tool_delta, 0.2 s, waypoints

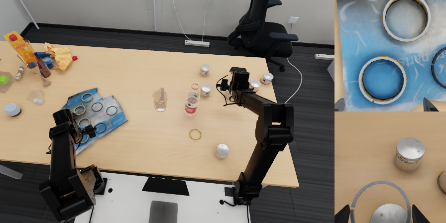R 348 773 667, 19 56 81, 98 -4 -20, 57. L -391 810 374, -20 91 37, 89 0 46, 72. Camera 867, 1 84 54, 100 -1 0

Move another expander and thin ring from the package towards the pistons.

R519525551487505510489 L502500506500500500501
